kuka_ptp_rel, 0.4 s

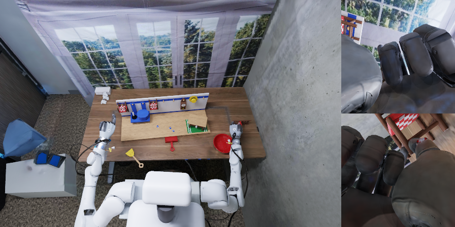R joints -61 -31 6 -77 -94 -4 -16, 594 -540 62, 59 -53 -61, -69 6 -72, 7, tips -50 -150 238, -48 -162 238, -21 -128 155, -1 -126 152, 16 -134 143. L joints 94 32 -32 -124 98 -5 13, 499 422 273, 76 51 -41, 60 -29 75, 92, tips -86 121 215, -87 229 213, -33 154 119, -11 157 116, 4 170 108. Camera -157 -15 1381, 55 0 -83, 1 -100 0

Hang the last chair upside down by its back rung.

R: PTP_REL {A1 -1.98, A2 -1.34, A3 1.65, A4 -5.61, A5 1.11, A6 1.00, A7 4.04}
R: GRIP(0.0)
L: GRIP(93.9)
